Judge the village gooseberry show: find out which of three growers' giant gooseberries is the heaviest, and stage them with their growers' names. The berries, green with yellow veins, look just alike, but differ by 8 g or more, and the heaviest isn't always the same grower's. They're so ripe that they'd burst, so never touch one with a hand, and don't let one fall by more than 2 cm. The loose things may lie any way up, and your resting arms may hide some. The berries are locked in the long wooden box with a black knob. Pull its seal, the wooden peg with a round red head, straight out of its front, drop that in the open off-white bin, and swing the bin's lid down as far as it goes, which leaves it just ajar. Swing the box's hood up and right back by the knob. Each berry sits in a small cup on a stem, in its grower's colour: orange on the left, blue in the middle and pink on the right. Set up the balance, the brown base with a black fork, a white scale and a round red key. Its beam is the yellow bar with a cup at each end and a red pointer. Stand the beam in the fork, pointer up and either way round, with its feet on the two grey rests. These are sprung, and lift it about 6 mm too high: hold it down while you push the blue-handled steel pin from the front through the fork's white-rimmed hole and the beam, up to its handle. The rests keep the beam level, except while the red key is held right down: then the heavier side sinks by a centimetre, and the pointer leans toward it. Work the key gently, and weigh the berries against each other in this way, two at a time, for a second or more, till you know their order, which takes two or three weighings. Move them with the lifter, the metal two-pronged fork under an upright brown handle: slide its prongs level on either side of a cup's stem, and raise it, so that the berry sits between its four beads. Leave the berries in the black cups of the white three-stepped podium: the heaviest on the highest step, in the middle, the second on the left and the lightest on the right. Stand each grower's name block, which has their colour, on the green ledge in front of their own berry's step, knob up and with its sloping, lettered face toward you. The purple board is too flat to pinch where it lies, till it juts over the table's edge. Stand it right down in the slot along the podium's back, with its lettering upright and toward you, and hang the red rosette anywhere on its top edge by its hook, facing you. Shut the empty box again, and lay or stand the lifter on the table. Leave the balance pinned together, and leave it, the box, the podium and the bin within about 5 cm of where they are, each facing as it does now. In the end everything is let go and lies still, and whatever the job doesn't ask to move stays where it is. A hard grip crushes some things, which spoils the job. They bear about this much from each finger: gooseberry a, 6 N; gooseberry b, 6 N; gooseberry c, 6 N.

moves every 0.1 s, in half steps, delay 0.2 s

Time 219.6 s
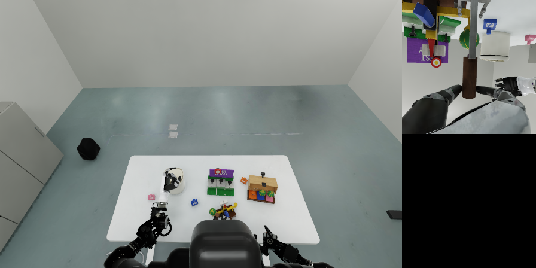C546 R512747342460527588410505458019e616730273 L461717388572440535450491586051e406735290

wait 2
R510498495498502499490
R522498490497504501490
R545502483496508500490
R564502480497512498490
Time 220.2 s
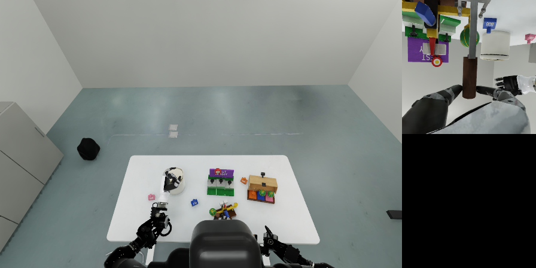C546 R513746341461527588409504459019e617728271 L461717388572440535450491586051e406735290

R547504484497508498490
R549506485497508498490
R563500485496510500490
R568506481495512497490
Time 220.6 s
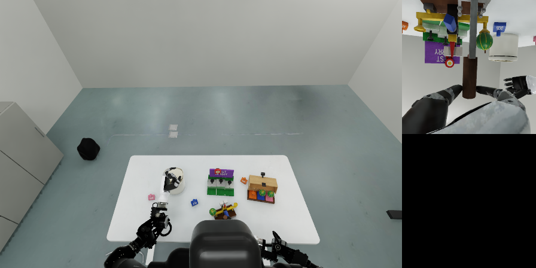C546 R524745338467528590406503465019e622718265 L461717388572440535450491586051e406735290

R570508489495512497490
R571508495497512498490
R572512502498514496490
R571516511496514495490
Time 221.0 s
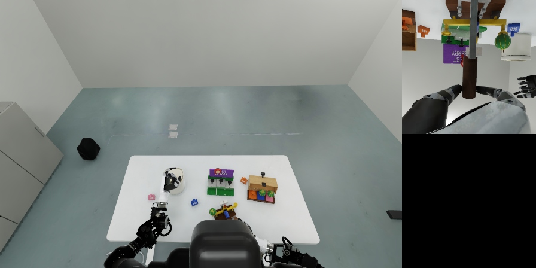C546 R538745336475530592404501473019e626704262 L461717388572440535450491586051e406735290

R572516521498514496490
R569514521498514496490e500480488
R564514530499514497490e497498482
R562518536498514499490
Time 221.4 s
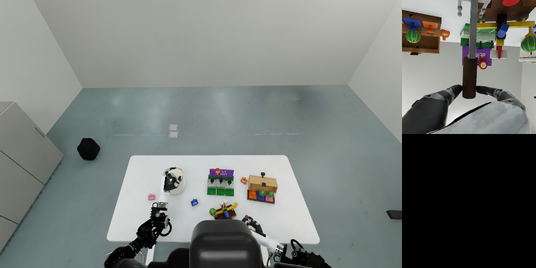C546 R551746340484531594402503483019e627696261 L461717388572440535450491586051e406735290

R559514541501514498490
R553512547501514498490
R552514553503512499490e491550480
R549512554503512499490e489560477
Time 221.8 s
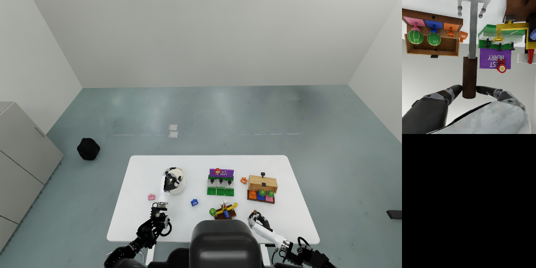C546 R563749348493532595400503492019e626699259 L461717388572440535450491586051e406735290

R550512556503514499490
R546512559503512499490
R541512556503512499490
R526508535503508499490e486544496
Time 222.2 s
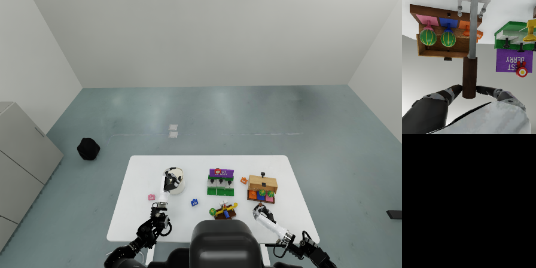C546 R572751359501530595400504500019e624708258 L461717388572440535450491586051e406735290

R521508527502506501490e486542496
R524510529502506501490
R523508528503506499490
R519508523
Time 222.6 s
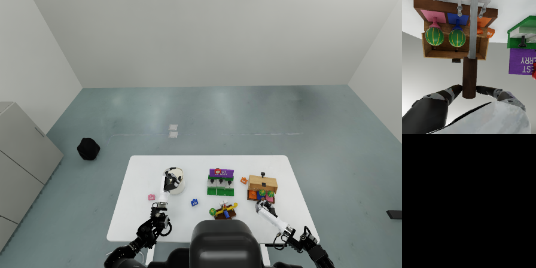C546 R576752366505528596400504504019e622715259 L461717388572440535450491586051e406735290

R515508518500504500490
R512508515
R512508512
R512508512500504500490
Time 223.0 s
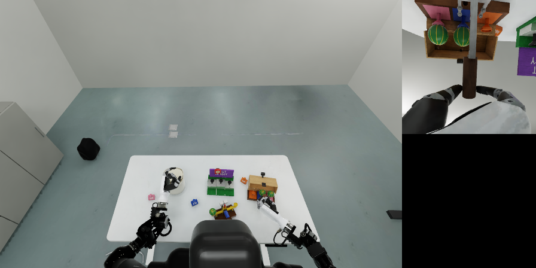C546 R579753369507527596400504506019e622718261 L461717388572440535450491586051e406735290

R511508513e492518502
R511508513
R509504508
R507504504
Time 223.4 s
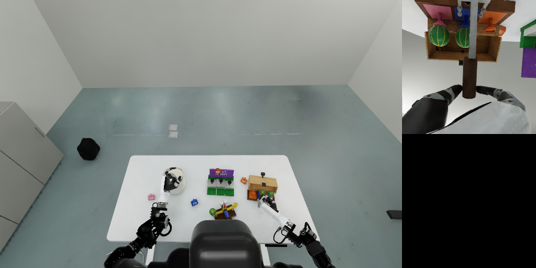C546 R580753372508527596400504507019e621720261 L461717388572440535450491586051e406735290

R504504500
R504504500
R504504500
R504504500
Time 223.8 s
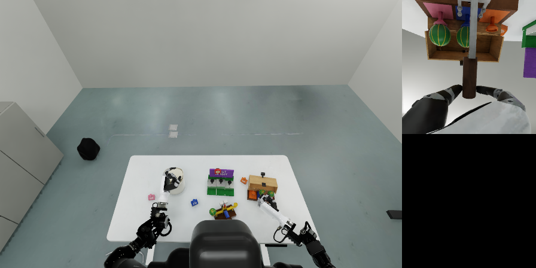C546 R581754373509527596400504508019e621721262 L461717388572440535450491586051e406735290

hold
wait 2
R500500504
R502500508
R504502517
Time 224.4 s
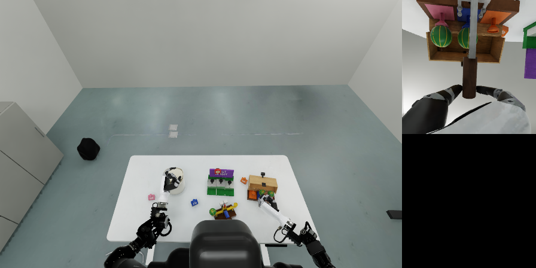C546 R581754373509527596400504508019e621721262 L461717388572440535450491586051e406735290

R504502524
R503500525
R504500524
R503500518
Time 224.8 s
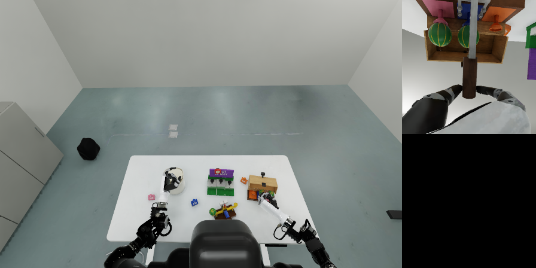C546 R582754377509527596400504508019e620723265 L461717388572440535450491586051e406735290

R502500515
R502502515
R502502515e504494517
R502502513e505490515
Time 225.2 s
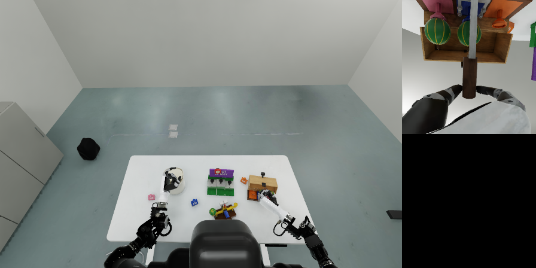C546 R583754380509527596400504508019e620724268 L461717388572440535450491586051e406735290

R505498510
R505498510
R501500506
hold
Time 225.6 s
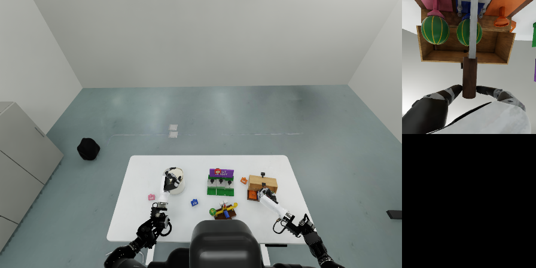C546 R583754383509527596400504508019e620723270 L461717388572440535450491586051e406735290

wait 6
R500498500
R500496500
R500490500
R500486500
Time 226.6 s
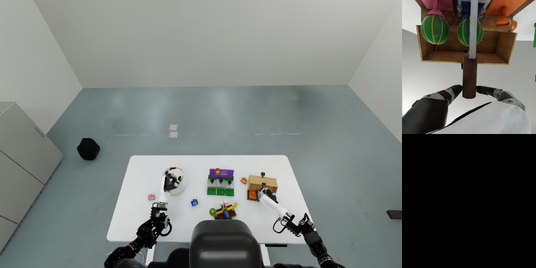C546 R583754383509527596400504508019e620723271 L461717388572440535450491586051e406735290

R500484500
R501484498
R501484498
R500486500
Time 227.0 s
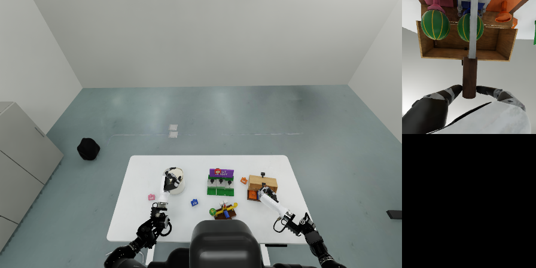C546 R583752383509527596400504508019e621722271 L461717388572440535450491586051e406735290

R498490499
R498492499
R500494500
R500496500e505490503
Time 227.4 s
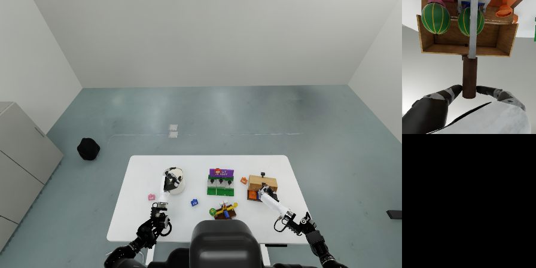C546 R583750383509527596400504508019e621721270 L461717388572440535450491586051e406735290

R500496500
R498496499
R498496499
hold
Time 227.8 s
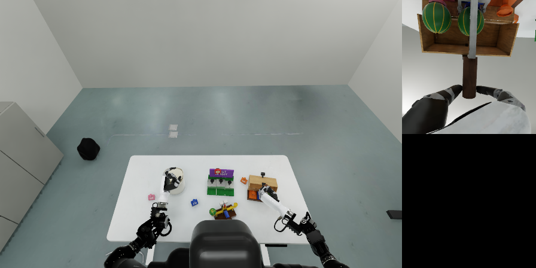C546 R583750383509527596400504508019e622720271 L461717388572440535450491586051e406735290

hold
hold
hold
R499496502
